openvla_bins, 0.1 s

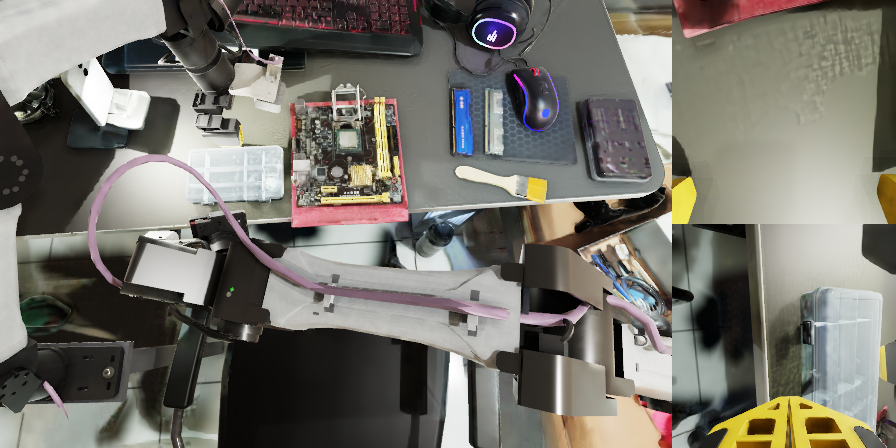R -171 5 526, -35 -37 86, -4 -91 -41, 0. L -162 -192 618, 18 30 94, -13 95 -28, 94. Camera 559, 1 -28 -96

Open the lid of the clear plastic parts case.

129 127 129 128 129 129 0 128 129 128 128 128 128 255
